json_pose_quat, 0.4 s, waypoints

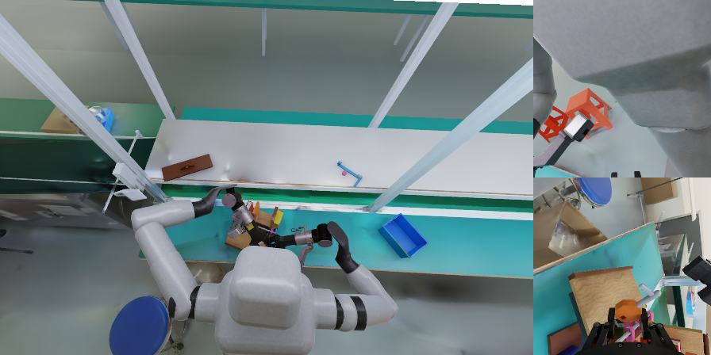R 244 -6 166, -9 88 -48, 25 48 84, 29. L 199 5 249, -69 -59 -41, -40 79 -46, 20. Camera 12 8 1196, 49 1 -87, 6 -100 2
{"right": {"position": [0.244, -0.006, 0.166], "rotation": [0.103, -0.085, -0.855, -0.502], "gripper": 0.029}, "left": {"position": [0.199, 0.005, 0.249], "rotation": [0.442, 0.073, -0.837, 0.314], "gripper": 0.020}}

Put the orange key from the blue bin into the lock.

{"right": {"position": [0.244, -0.006, 0.167], "gripper": 0.000}, "left": {"position": [0.212, 0.022, 0.236], "rotation": [0.406, 0.075, -0.874, 0.257], "gripper": 0.021}}
